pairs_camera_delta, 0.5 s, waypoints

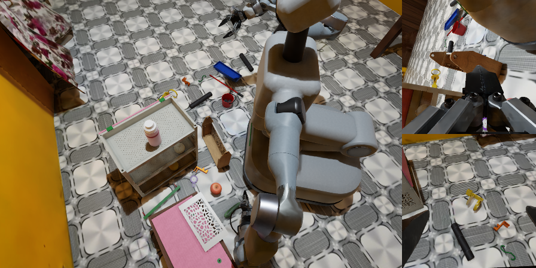R 113 -583 1297, -81 43 41, -22 -86 47, 101. L 211 277 1080, 8 -60 80, 48 73 50, 0. Camera 1366, 0 -50 -87

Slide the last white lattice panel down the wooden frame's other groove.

L: position x=-90 y=-15 z=+71 rotation rx=+10.8 ry=-28.1 rz=-11.2
